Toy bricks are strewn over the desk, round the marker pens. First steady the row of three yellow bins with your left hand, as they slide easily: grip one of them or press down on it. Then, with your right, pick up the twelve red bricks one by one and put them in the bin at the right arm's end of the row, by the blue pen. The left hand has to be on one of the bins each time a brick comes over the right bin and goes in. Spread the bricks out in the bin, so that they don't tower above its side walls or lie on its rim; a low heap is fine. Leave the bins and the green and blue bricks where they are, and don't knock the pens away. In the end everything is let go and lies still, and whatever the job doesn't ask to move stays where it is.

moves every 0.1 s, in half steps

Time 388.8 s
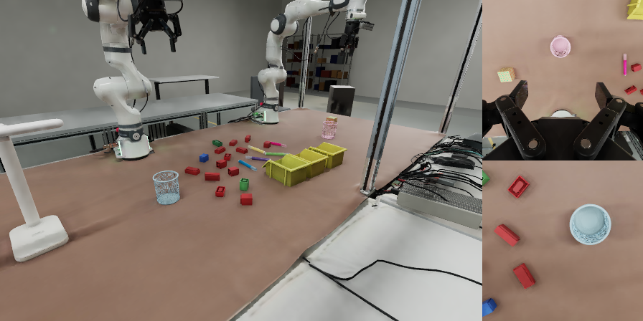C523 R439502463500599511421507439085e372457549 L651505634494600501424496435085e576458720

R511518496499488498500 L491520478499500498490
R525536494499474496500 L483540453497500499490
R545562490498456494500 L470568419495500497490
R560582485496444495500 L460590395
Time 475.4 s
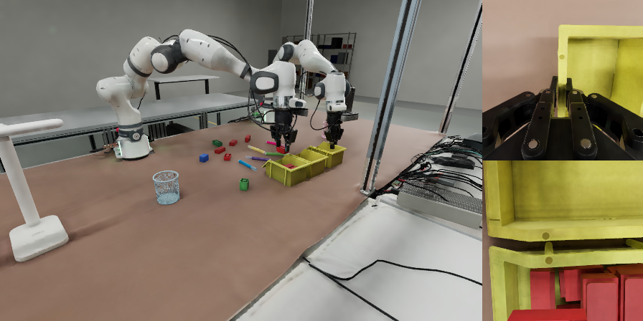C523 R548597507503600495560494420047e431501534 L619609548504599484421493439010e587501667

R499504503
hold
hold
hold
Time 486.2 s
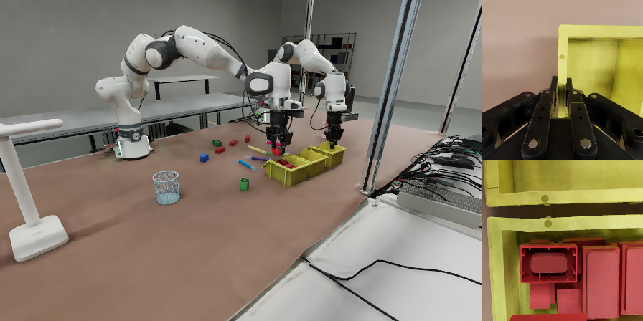C523 R542597503503600495560495421047e428497531 L619609548504599484421493439010e587501667

R497496503
R497496503
R497498503
R496498501
R496498501
R496498501
R499520496
R502540493
R501560489
R501576485
R505572484
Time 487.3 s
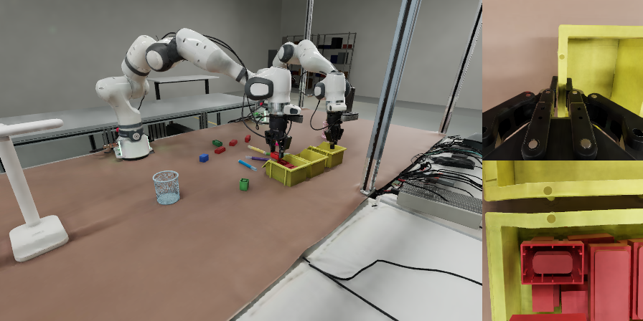C523 R541603503501600496560497420047e428499531 L619609548504599484421493439010e587501667

R508564485
R511544488
R511528490
R508516491498498494514
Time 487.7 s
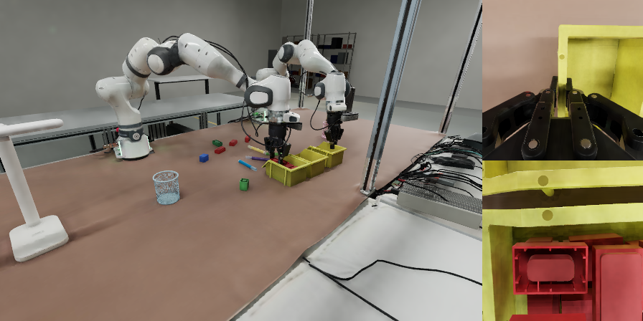C523 R541610502501600497560497420047e430502530 L619609548504599484421493439010e587501667

R502508493498498494509
R496502493496498495509
R490498495
R491474497
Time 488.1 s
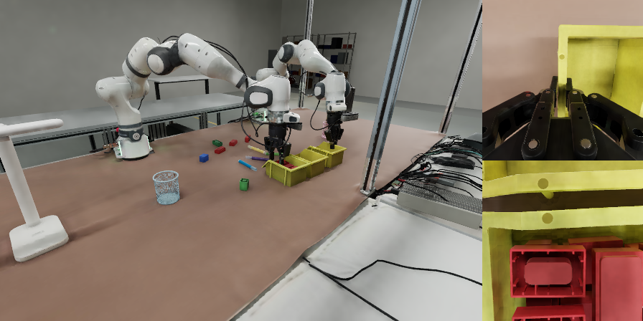C523 R541610503501600497560497420056e429502530 L619609548504599484421493439010e587501667

R493450498
R483420514497496497500
R468402531499492498500
R428418570501488502500
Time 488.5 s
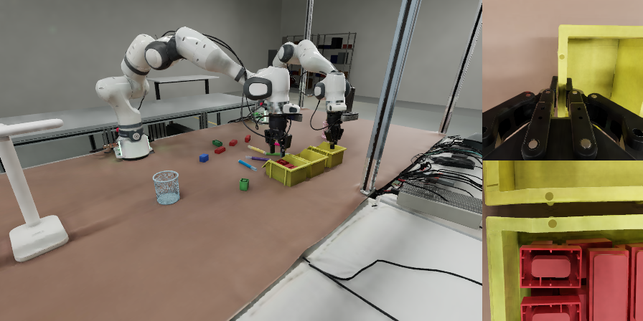C523 R541600504504600496562494421056e426496532 L619609548504599484421493439010e587501667

R392442600503484503500
R361474621504482505523
R346496628503480503523
R341508625500480500521
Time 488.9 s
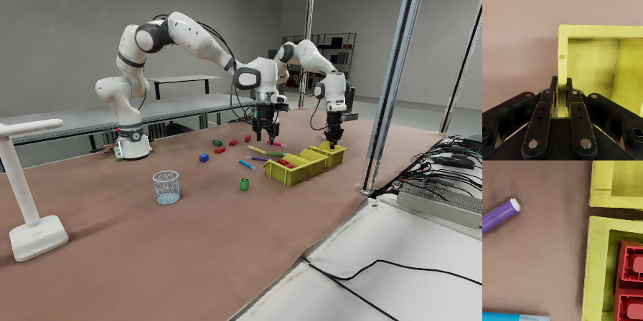C523 R527594522501600498569498427074e416481537 L619609548504599484421493439010e587501667

R340512622500480500509
R339510620499482498500
R343506618501482497500
R346502615501482496500
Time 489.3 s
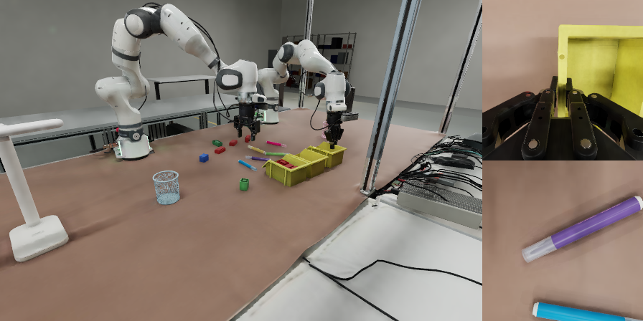C523 R506597543499600499576501435078e405469546 L619609548504599484421493439010e587501667

R349502612501482496500
R357500603499482496500
R367500596499484496500
R384498582498486494500
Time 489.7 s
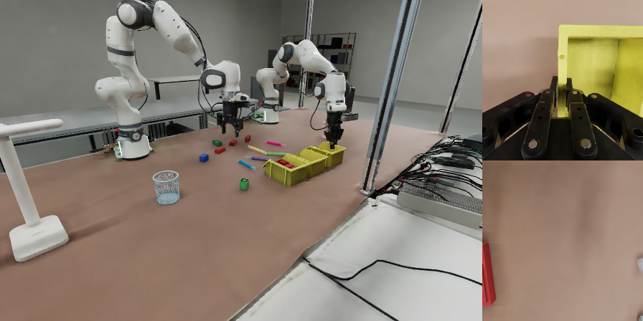C523 R486598561497600501582503442078e393462556 L619609548504599484421493439010e587501667

R397496571498488492500
R416496559496490493500
R428496549496490493500
R455494529498494492500
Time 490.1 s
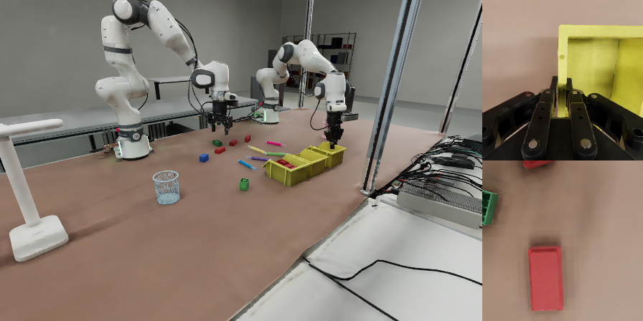C523 R473599572496600501585504447078e384459564 L619609548504599484421493439010e587501667

R478492511498496492500
R494492496498498492500
R502494493499500492500
R504496494499500492500
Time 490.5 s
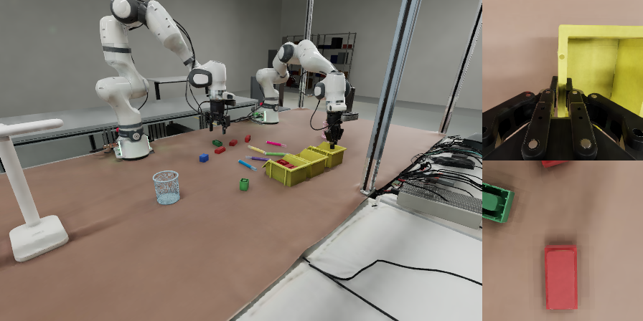C523 R471599573497600500585503448078e381458566 L619609548504599484421493439010e587501667

R504496494500500494500
R500496494
R500494494
R500494494
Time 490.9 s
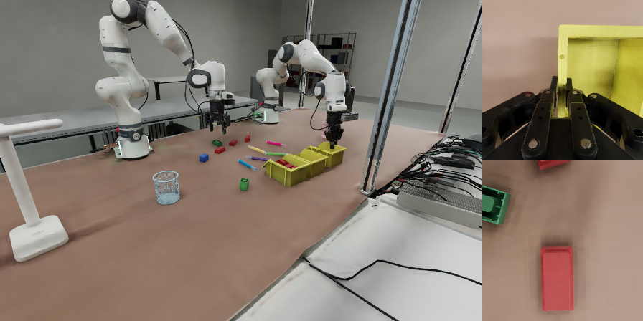C523 R472598573499600500585501448078e381458566 L619609548504599484421493439010e587501667

R499496496
hold
hold
R501502504
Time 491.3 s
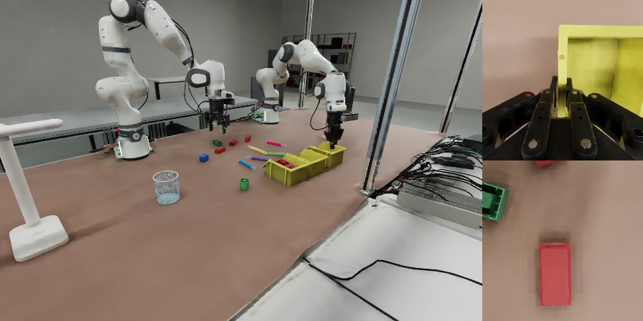C523 R471598572500600500585500448078e380458567 L619609548504599484421493439010e587501667

R501502504
R501502504
R501502504
R501502504
R501502504
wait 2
R511522507
R517544513
R525572517
R530598520
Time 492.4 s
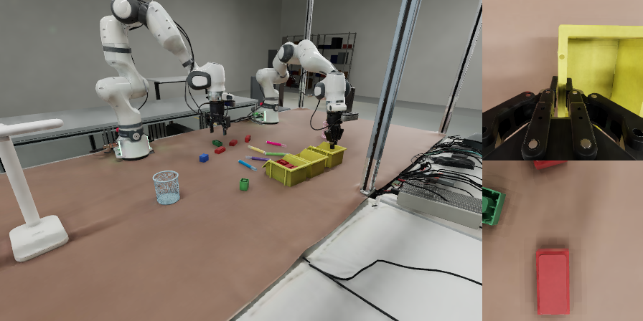C523 R473602573501600499586499449078e384459564 L619609548504599484421493439010e587501667

R526608521
R525606519505504503500
R521592514504504501500
R520578508
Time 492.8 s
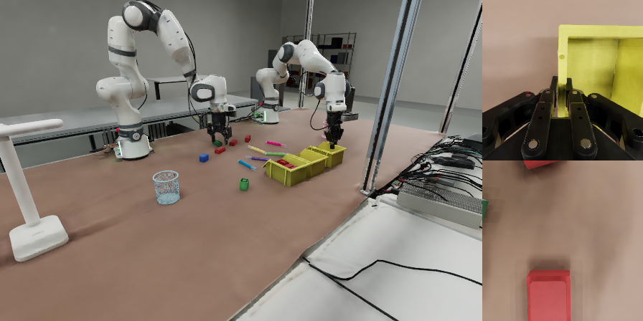C523 R474616574500600501586500449078e397463556 L619609548504599484421493439010e587501667

R508558506
R499544504
R499526504
R501512504
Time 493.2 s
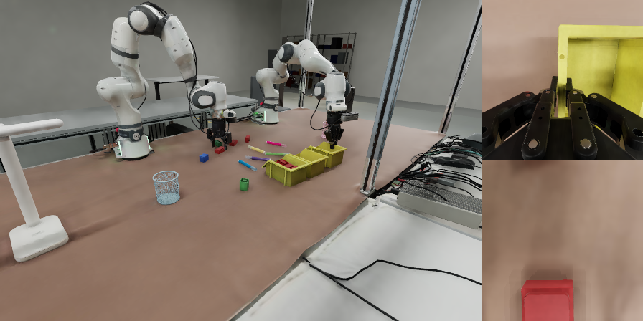C523 R473622575499600501586501448078e403467554 L619609548504599484421493439010e587501667

R503506503
R505504503
R505504503497502499460
R505504503497502499460
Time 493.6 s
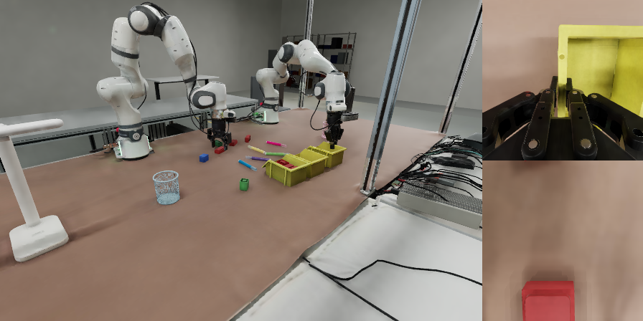C523 R473622575500600501586501448069e403467554 L619609548504599484421493439010e587501667

R505504503497502499460
R505504503500502500460
R503504503500502500460
R503502503500500500463
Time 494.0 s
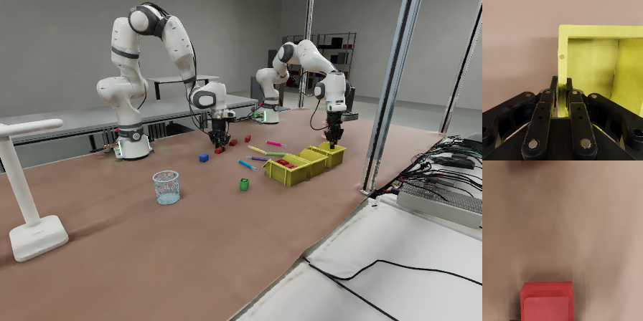C523 R473622575500600500585500447031e403467553 L619609548504599484421493439010e587501667

R503502501500500500469
R501502502500500500469
R501480502501500502469
R499458503
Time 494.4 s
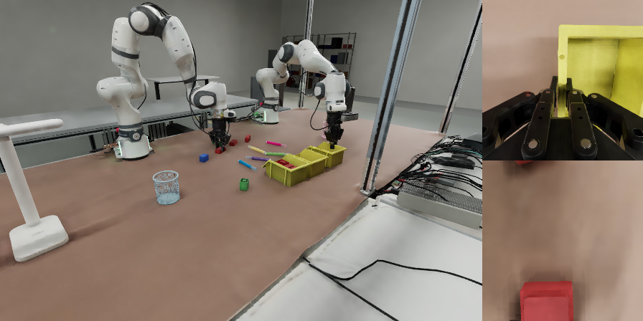C523 R474622576501600500585500447031e403467554 L619609548504599484421493439010e587501667

R509422489500502500490
R517390469496504501490
R549380423491506497490
R573386388488510495490
